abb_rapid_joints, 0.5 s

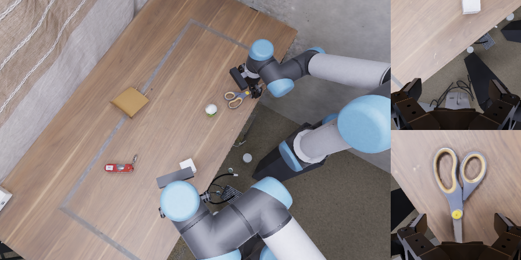R joints -211 -94 141 -137 -90 -90, 361 -310 64, 0 -1 -100, 86 -51 0, 85. L joints -204 -117 116 -89 -91 17, 325 245 307, -2 -1 -100, -65 -76 2, 85. Camera 288 256 1132, 15 -26 -95, -87 -50 0
T_ROB_R: MoveAbsJ [-210.9,-93.9,140.6,-136.9,-90.1,-90.1], vmax, fine, tool0;
T_ROB_R: g_MoveTo 84.9;
T_ROB_L: MoveAbsJ [-204.1,-116.6,116.2,-88.6,-90.8,16.6], vmax, fine, tool0;
T_ROB_L: g_MoveTo 84.9;

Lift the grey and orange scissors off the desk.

T_ROB_R: MoveAbsJ [-211.2,-93.5,141.8,-138.5,-90.1,-92.9], vmax, fine, tool0;
